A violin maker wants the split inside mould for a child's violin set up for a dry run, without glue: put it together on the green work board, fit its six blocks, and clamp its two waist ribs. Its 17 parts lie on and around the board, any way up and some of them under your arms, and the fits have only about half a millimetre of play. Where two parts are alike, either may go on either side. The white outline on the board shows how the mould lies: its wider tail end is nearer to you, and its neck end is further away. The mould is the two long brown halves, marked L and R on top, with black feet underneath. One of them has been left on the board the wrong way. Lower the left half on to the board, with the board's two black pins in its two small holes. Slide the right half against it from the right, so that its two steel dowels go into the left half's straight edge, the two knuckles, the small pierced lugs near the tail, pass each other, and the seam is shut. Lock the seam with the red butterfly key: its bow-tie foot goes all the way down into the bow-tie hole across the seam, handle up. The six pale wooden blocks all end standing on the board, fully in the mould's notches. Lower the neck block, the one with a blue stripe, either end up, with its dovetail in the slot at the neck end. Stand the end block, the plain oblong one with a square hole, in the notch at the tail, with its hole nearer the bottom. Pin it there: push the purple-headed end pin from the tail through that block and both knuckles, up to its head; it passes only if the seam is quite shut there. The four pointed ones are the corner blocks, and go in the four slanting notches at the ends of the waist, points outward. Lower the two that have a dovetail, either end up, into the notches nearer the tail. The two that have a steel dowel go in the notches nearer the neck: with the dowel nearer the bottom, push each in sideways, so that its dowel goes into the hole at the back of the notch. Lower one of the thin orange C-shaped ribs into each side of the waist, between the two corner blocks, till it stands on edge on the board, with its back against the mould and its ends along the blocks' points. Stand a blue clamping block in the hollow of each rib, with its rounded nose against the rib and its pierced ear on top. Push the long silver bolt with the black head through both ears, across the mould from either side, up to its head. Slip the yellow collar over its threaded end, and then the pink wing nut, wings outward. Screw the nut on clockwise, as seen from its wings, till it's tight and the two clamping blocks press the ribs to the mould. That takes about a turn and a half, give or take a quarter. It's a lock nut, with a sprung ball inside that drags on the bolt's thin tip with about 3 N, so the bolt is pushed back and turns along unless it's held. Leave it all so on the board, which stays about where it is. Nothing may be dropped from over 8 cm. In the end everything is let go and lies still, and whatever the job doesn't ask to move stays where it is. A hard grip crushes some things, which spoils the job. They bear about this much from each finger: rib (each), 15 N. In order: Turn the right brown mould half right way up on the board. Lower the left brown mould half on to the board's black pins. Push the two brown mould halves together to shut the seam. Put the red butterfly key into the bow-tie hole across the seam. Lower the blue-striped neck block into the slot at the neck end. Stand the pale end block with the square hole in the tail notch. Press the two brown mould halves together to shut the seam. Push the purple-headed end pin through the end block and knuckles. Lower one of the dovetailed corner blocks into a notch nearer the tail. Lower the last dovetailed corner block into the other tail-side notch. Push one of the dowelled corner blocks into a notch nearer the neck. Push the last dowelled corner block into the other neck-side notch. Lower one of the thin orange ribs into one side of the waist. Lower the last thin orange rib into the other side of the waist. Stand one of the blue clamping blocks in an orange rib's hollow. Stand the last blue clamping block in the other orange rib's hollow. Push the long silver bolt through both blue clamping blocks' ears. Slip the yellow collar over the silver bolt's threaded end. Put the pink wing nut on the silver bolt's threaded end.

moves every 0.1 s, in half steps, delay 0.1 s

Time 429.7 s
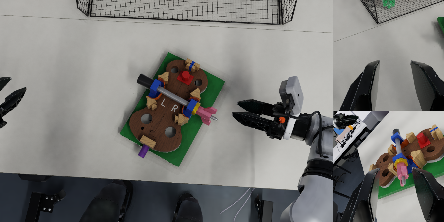C577 R531673293409521535540562568037e551645241 L424667304548550572584499446034e400640227

L487486507
L487486507
L487488507
L491490504
